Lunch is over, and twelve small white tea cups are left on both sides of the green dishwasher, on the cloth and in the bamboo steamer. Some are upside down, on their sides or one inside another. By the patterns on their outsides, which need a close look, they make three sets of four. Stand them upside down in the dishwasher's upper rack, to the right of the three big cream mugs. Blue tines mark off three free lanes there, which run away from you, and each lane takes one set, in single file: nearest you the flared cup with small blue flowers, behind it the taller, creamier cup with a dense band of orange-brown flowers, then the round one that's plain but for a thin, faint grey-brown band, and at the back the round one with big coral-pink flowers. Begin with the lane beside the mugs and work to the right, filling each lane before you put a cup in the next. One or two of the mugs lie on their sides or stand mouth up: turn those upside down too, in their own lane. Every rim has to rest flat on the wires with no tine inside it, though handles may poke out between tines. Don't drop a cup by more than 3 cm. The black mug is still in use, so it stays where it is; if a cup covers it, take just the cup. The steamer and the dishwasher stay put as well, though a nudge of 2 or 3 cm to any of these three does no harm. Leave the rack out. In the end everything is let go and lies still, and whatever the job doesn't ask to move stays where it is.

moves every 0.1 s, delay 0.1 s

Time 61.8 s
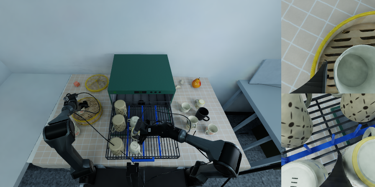C552 R496689324439576522533499594057 L390708377476586545588500547084

R501502499
hold
hold
hold
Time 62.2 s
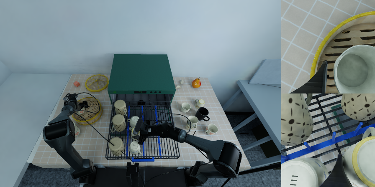C552 R496690324439576522533499595057 L390708377476586545588500547084

R500501500499500500514 L500500500500501500471
R500501499499500499512 L500500500500501500471
R500501499499500499508 L500500500500501500482
L500500500500500500489
